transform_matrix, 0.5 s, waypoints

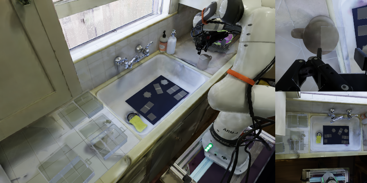R 446 -509 143, 1 -4 -100, 20 98 -4, 61. Camera -49 565 868, 51 -46 -73, -67 -74 0
matrix: -0.979 0.205 0.010 0.446 0.204 0.978 -0.039 -0.509 -0.018 -0.036 -0.999 0.143; gripper: 0.061

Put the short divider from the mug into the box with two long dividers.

matrix: -0.975 0.196 -0.100 0.448 0.220 0.875 -0.431 -0.451 0.003 -0.442 -0.897 0.148; gripper: 0.062
